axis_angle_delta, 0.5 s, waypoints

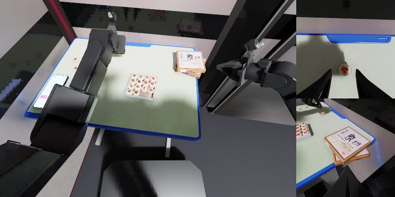R 573 -250 75, 60 67 -43, 74 -67 0, 0. L 718 156 55, 68 -8 -73, -12 -99 0, 41. Base. Camera 217 24 449, 51 0 -86, -1 -100 0

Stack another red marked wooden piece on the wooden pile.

right position: 0.0 0.0 0.0; rotation: -0.05 -0.23 -0.97 0.1
left position: -9.2 8.7 -0.3; rotation: -0.22 0.15 0.96 3.4; gripper: 4.2
base: 0.0 0.0 -0.1
